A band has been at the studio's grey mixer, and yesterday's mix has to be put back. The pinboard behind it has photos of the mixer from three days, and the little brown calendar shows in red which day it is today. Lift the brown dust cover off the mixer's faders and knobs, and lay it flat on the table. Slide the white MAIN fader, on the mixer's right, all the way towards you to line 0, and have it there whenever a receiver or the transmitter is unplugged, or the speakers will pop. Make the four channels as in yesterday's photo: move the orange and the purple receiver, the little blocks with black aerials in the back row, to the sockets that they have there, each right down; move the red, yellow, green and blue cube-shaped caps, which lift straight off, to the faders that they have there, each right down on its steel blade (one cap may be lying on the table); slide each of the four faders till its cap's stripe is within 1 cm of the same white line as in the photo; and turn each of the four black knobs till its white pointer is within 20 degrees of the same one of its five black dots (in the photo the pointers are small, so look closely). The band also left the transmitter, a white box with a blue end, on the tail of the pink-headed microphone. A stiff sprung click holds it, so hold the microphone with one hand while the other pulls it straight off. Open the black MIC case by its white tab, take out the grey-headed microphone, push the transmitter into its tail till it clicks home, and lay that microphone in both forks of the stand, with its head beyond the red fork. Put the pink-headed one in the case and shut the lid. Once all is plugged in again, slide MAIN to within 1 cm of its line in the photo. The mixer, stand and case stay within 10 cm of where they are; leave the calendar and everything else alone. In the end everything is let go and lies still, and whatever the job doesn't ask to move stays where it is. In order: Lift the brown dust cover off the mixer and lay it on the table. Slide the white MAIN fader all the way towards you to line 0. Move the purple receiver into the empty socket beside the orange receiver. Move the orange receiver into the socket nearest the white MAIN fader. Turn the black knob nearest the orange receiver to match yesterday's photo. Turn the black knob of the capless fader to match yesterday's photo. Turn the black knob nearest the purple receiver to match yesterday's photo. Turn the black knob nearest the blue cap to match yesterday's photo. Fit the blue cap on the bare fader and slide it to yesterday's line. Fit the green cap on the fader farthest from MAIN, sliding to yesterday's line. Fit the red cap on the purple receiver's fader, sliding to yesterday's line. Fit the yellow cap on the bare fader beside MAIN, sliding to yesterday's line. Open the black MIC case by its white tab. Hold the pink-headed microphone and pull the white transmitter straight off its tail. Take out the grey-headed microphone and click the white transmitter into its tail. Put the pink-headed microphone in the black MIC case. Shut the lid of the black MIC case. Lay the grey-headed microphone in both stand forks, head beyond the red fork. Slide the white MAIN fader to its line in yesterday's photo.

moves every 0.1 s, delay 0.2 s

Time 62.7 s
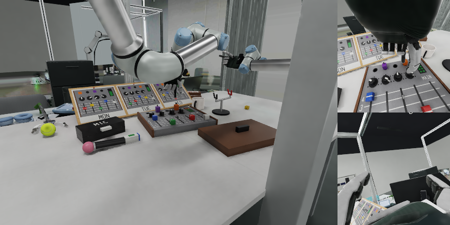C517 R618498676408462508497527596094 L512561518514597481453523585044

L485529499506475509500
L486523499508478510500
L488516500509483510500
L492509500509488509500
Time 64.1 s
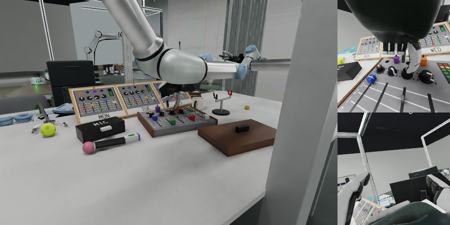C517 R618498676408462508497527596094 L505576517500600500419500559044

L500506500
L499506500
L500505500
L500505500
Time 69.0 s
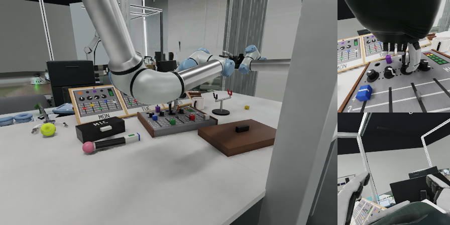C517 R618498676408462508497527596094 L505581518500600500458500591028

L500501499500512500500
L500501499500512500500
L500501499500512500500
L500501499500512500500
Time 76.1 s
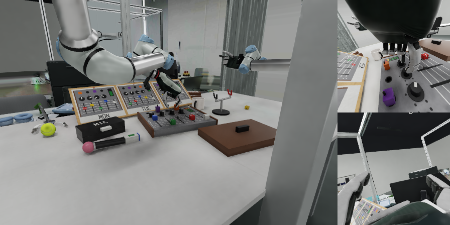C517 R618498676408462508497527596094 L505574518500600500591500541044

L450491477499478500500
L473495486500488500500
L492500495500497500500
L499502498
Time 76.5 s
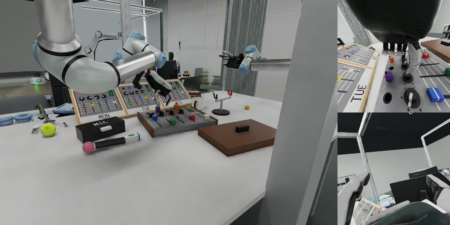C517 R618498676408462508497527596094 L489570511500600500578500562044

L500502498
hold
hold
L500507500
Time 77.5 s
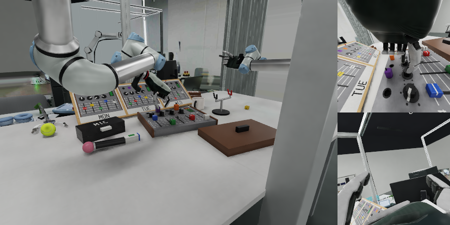C517 R618498676408462508497527596094 L489575511500600500579500562044

L501512498
L501513498
L501511498
L501512498
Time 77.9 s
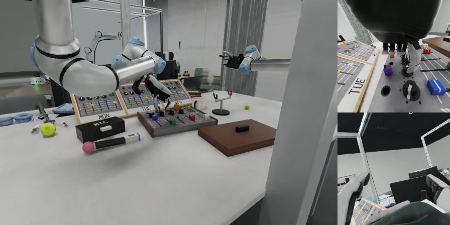C517 R618498676408462508497527596094 L489579512500600500579500562044

L501509498
L501506498
L501503498500500500495
L501503498500500500495
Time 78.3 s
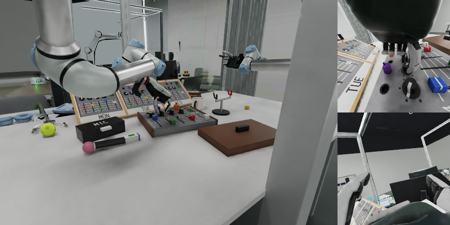C517 R618498676408462508497527596094 L490581512500600500579500562044

L500502499500500500495
L501500500500500500495
L500500500500500500495
L500500500500500500495
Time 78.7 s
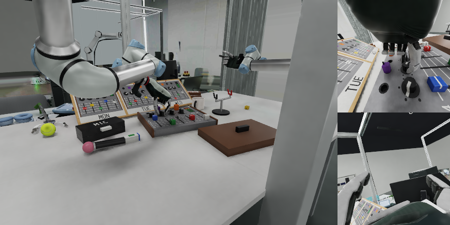C517 R618498676408462508497527596094 L490582511500600500578500562041

L500499500500500500495
L500499500500500500495
L500500500500500500495
L500500500500500500495
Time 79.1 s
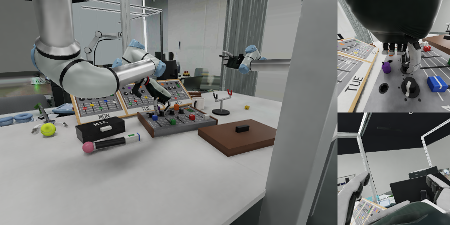C517 R618498676408462508497527596094 L490582511500600500578500562034

L500500500500500500495
L500500500500500500495
L500500500500500500495
L500500500500500500495
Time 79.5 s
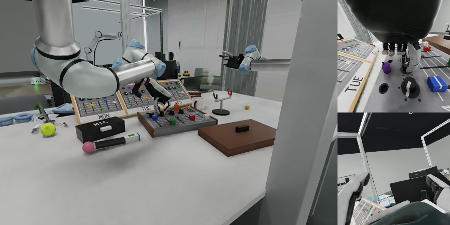C517 R618498676408462508497527596094 L490582511500600500578500562030

L500500500500500500508
hold
L500500500500495500500
L500500500500491500500
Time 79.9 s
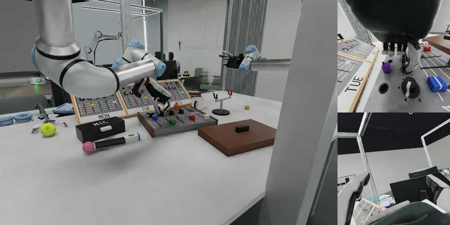C517 R618498676408462508497527596094 L490582511500600500578500562030

L500500500500488500500
L500500500500489500500
L500500500500489500500
L500500500500488500500
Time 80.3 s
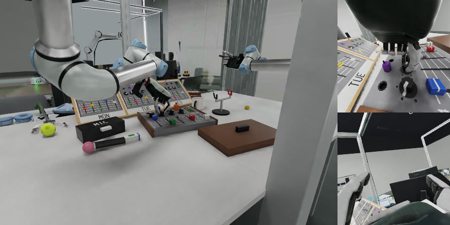C517 R618498676408462508497527596094 L490582511500600500569500573030

L500500500500488500500
L500500500500488500500
L500500500500489500500
L500500500500489500500
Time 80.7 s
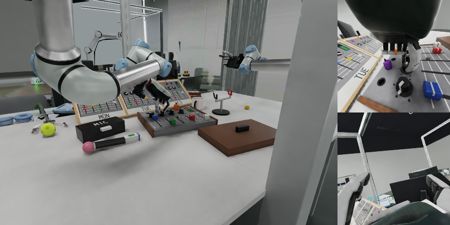C517 R618498676408462508497527596094 L490582511500600500559500581030

L500500500500489500500
L500500500500488500500
L500500500500488500500
L500500500500488500500
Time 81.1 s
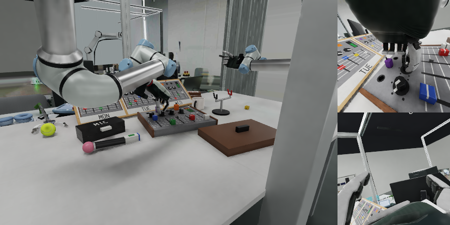C517 R618498676408462508497527596094 L490582511500600500546500589030

L500500500500488500500
L500500500500488500500
L500500500500488500500
L500500500500489500500
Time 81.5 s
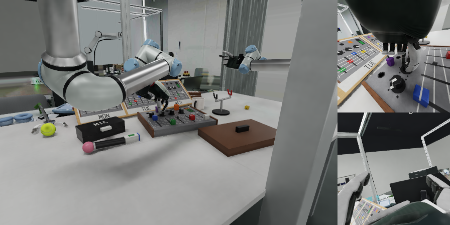C517 R618498676408462508497527596094 L490582511500600499532501595030

L500500500501489500500
L500500500501489500500
L500500500500488500500
L500500500500488500500
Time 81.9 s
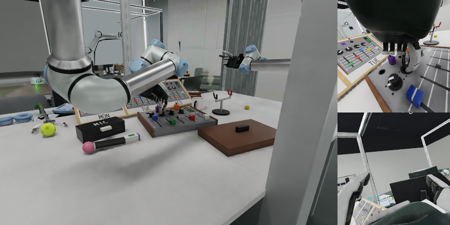C517 R618498676408462508497527596094 L490582511500600500516500599030

L500500500500488500500
L500500500500488500500
L500500500500488500500
L500500500500489500500
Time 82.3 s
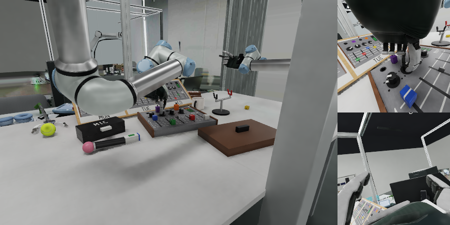C517 R618498676408462508497527596094 L490582511500600500501500600030

L500500500500489500500
L500500500500489500500
L500500501500492500500
L500500501500497500500
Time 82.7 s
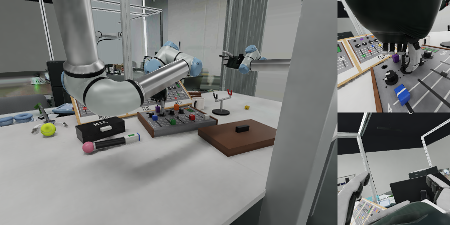C517 R618498676408462508497527596094 L490582511500600500487500599030

L500500501500500500520
L500500501500500500520
L499500501500500500509
L499500500
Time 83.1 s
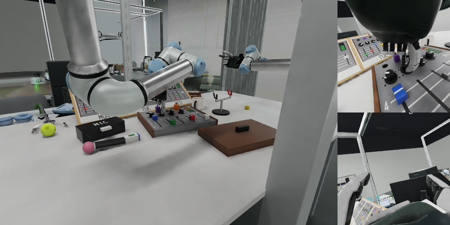C517 R618498676408462508497527596094 L490582511500600500486500599037

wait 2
L499494501500500500506
L499490500500500500506
L500486500500500500507
L501486500500500500506
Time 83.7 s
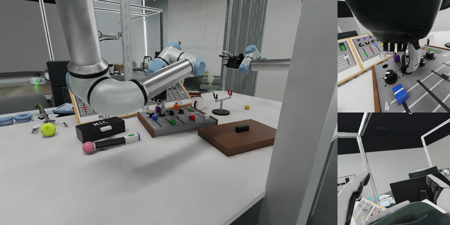C517 R618498676408462508497527596094 L489580511500600500486500599040

L501485501500500500507
L501486500500500500506
L501491500500500500505
L501496500
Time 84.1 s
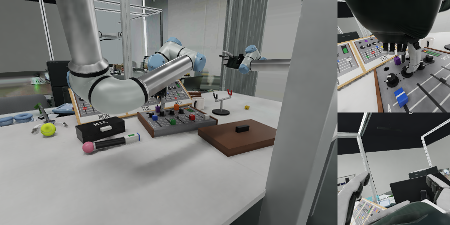C517 R618498676408462508497527596094 L490575511500600500485500599044

hold
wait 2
L501501501500504500500
L501501501500515499500
L501501500500524500500
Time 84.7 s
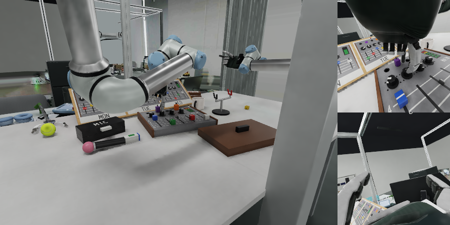C517 R618498676408462508497527596094 L490575511500600500489500599044

L498499499500522500500
L499500499500512501500
L499500499500503500500
hold
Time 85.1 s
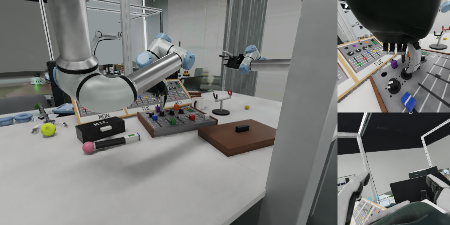C517 R618498676408462508497527596094 L490574511500600500511500599044

hold
L500501499
L500501499
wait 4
L500507499
L500512499
L499511500
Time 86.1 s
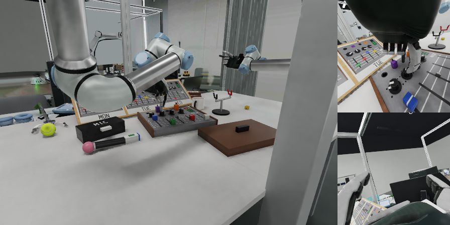C517 R618498676408462508497527596094 L490575511500600500511500599044

L499510500
L499511500
L499511500
L499509500
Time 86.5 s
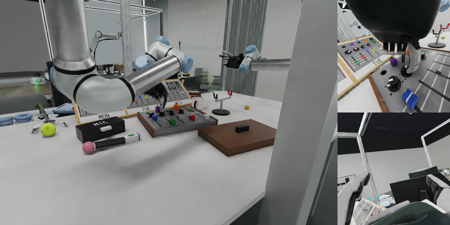C517 R618498676408462508497527596094 L490579511500600500511500599044

L499508500
L499506500
L499503501
L499501501500500500495
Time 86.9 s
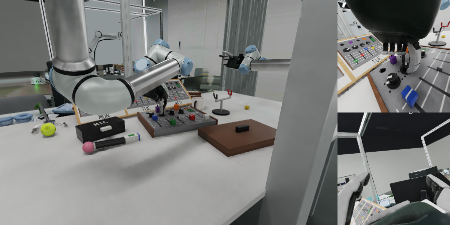C517 R618498676408462508497527596094 L490582510500600500511500599044

L500501501500500500495
L500500500500500500495
L499500500500500500495
L499500500500500500495
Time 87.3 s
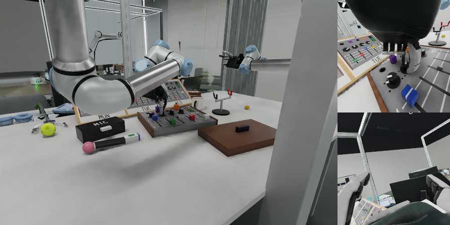C517 R618498676408462508497527596094 L490582510500600500511500599043

L500500501500500500495
L500500501500500500495
L500500501500500500495
L500499501501500500495
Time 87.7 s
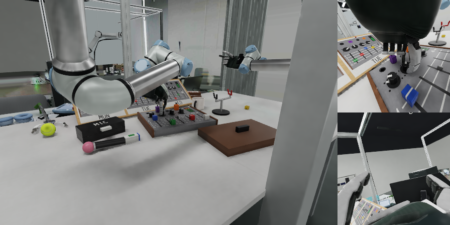C517 R618498676408462508497527596094 L490582510500600499511501599035

L500499501501500500495
L500499500500500500495
L500501499499500500495
L500501499499500500495
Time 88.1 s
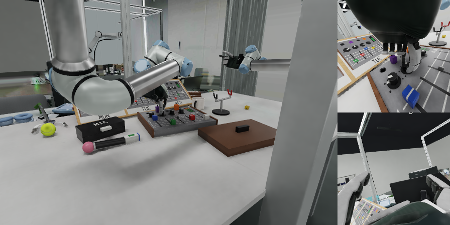C517 R618498676408462508497527596094 L490582511500600500511500599029

L500501499500500500495
L500501499500500500495
L500501499500500500495
L500501499500496500508
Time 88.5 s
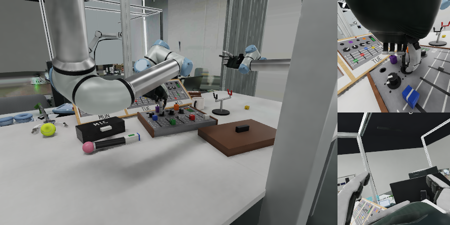C517 R618498676408462508497527596094 L490582511500600500511500599028

L500501499500492500500
L500501499500489500500
L500501499500488500500
L500501499500488500500
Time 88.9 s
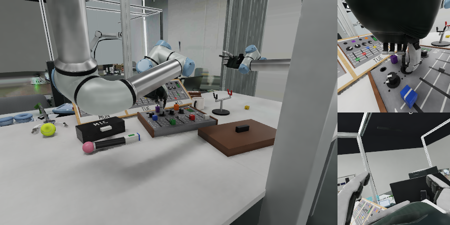C517 R618498676408462508497527596094 L490582511500600500501500600028

L500501499500488501500
L500501499499489501500
L500501499499489500500
L501501499500488500500
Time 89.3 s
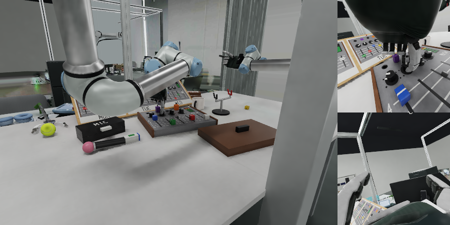C517 R618498676408462508497527596094 L490582511500600500486500599028

L500501499500488500500
L500501499500488500500
L501501499500489500500
L501501499500489500500
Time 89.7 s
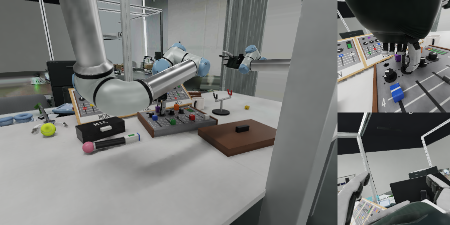C517 R618498676408462508497527596094 L490582511500600500473500596028

L501501499500489500500
L501501499500488500500
L501500500500488500500
L501500500499489500500
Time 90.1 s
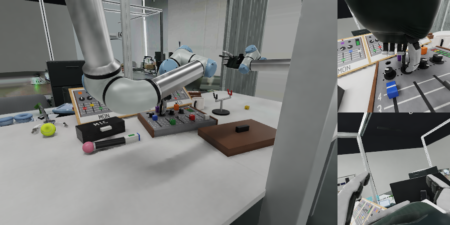C517 R618498676408462508497527596094 L490582511500600500457500590028

L501501500499489500500
L501501500500489500500
L501500500500488500500
L501500500500488500500
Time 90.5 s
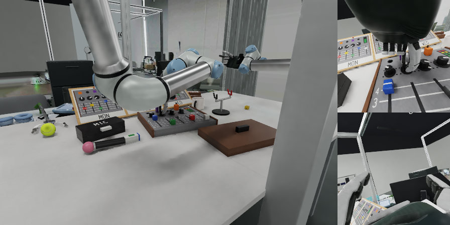C517 R618498676408462508497527596094 L490582510500600500445500583028

L501500500500488500500
L501500500501489500500
L501500500500489500500
L500500500500489500500
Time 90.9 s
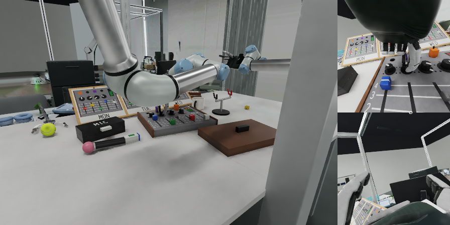C517 R618498676408462508497527596094 L490582510500600500434500575028

L500500500500489500500
L500500500500489500500
L501500500500488501500
L500500500500492501500
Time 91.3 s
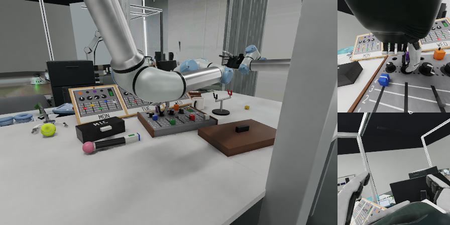C517 R618498676408462508497527596094 L490582510500600500424500565028

L500500500500497500500
L500501500500500500521
L500501500500500500521
L500500501500500500510
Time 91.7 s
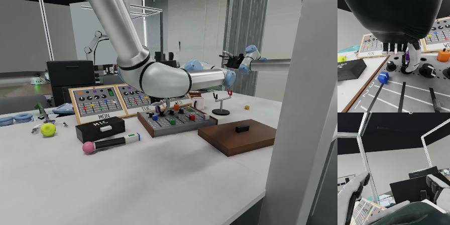C517 R618498676408462508497527596094 L490582510500600500420500559031

L501498502500501500505
hold
L499499502
hold
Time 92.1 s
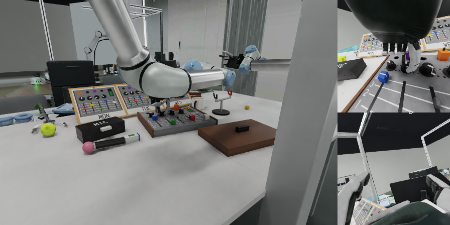C517 R618498676408462508497527596094 L490582510500600499420500560037

L500495501501500500506
L500490500500500500506
L500486500500500500507
L499488499500500500506
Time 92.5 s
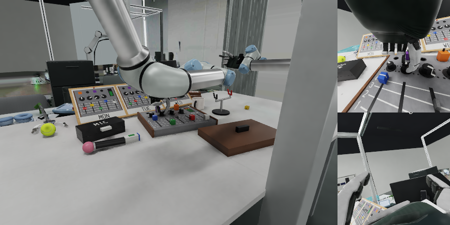C517 R618498676408462508497527596094 L490580511500600500420500560040

L500487500500500500507
L499487499500500500506
L498492499499500500505
L500496500
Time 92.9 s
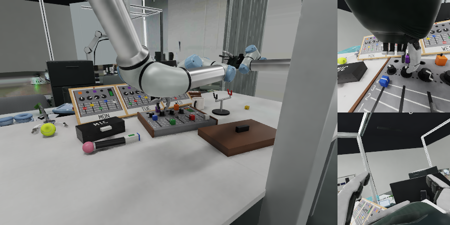C517 R618498676408462508497527596094 L490575511500600500420500560044

hold
hold
hold
L484498493494500505500
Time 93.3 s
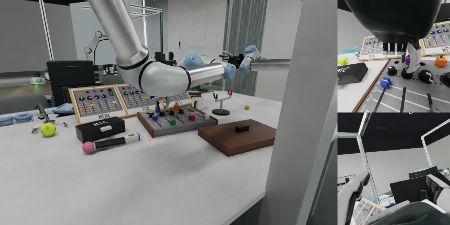C517 R618498676408462508497527596094 L489575510500600499420500560044

L455491482483500514500
L444485477478500517500
L464488485485500511500
L490496495495500503500
hold
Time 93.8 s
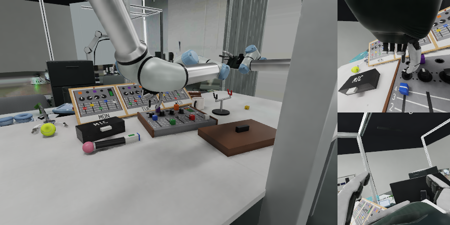C517 R618498676408462508497527596094 L475571504484596479420500560044

hold
hold
L500505500
L500509500
L501511500
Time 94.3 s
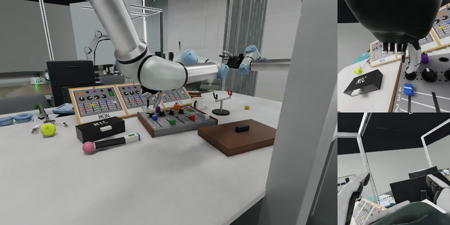C517 R618498676408462508497527596094 L475572504484596479420500560044

L501508499
L501507499
L501507499
L501509499
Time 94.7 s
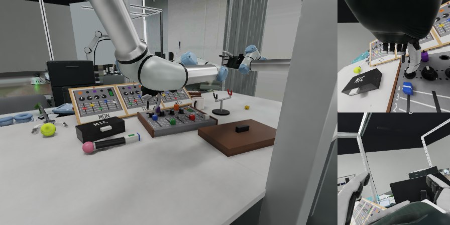C517 R618498676408462508497527596094 L475574504484596479420500560044

L501509499
L501508499
L501507499
L501506499
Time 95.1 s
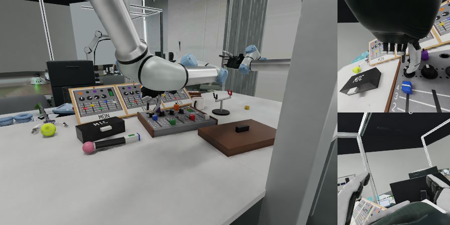C517 R618498676408462508497527596094 L475577504484596479420500560044

L501505499
L501505499
L501505499
L501505499
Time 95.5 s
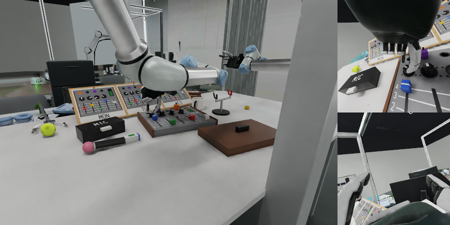C517 R618498676408462508497527596094 L475578504484596479420500560044

L501505499
L501504499
L501504499
L501504499
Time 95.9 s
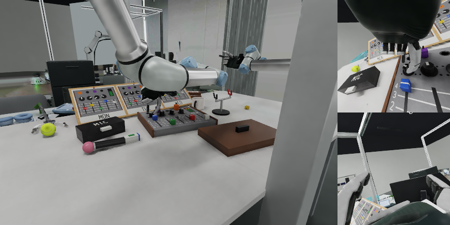C517 R618498676408462508497527596094 L475580504484596479420500560044

L501504499
L501504499
L501504499
L501504499
